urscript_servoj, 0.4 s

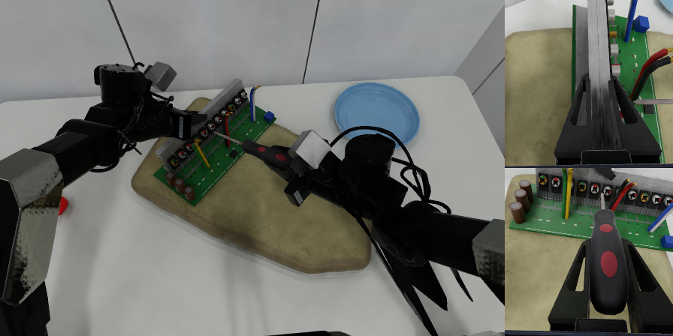R joints 34 99 -46 -35 14 -14, 348 -52 156, 64 71 -30, 76 -62 16, 26. L joints -19 123 -91 3 -31 -3, 482 81 106, 48 -71 -52, -64 -69 35, 16. Camera 62 6 646, 48 -4 -88, -7 -100 0
servoj([0.5870, 1.7230, -0.8014, -0.6115, 0.2387, -0.2445]) # right
rq_move(186) # right
servoj([-0.3260, 2.1539, -1.5798, 0.0466, -0.5486, -0.0483]) # left
rq_move(213) # left

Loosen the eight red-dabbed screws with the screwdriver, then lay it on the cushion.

servoj([0.6154, 1.7150, -0.8014, -0.5965, 0.1784, 0.6319]) # right
rq_move(255) # right
servoj([-0.3267, 2.1595, -1.6056, 0.0944, -0.5487, -0.0432]) # left
rq_move(255) # left
